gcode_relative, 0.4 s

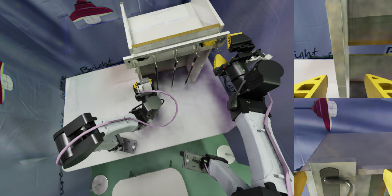R 428 -169 338, 92 39 -2, -2 -1 -100, 94. L 316 144 182, 88 47 -8, 47 -88 -3, 44. Camera 49 -4 734, 32 18 -93, 22 -97 -11

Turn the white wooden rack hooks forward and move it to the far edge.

T1 G91 G1 X-42.5 Y-9.1 Z2.1 A-0.1 B-1.1 C-3.7 S94.3
T2 G91 G1 X-33.7 Y-16.7 Z1.9 A0.6 B-1.5 C-2.5 S44.1
